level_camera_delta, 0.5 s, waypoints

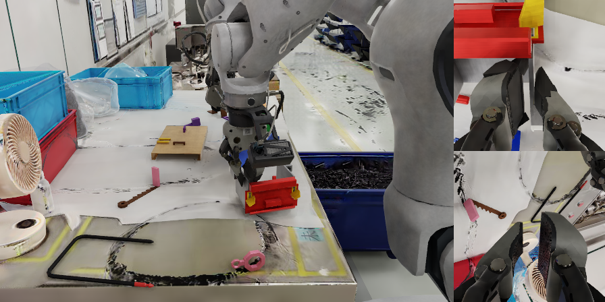R -19 224 796, -7 83 -55, 37 -49 -79, 12. L 32 331 672, 2 100 2, -97 3 -25, 3. Camera 400, 0 38 93, 100 0 0

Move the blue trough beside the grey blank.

R500500500500500500499 L500513500499503502497
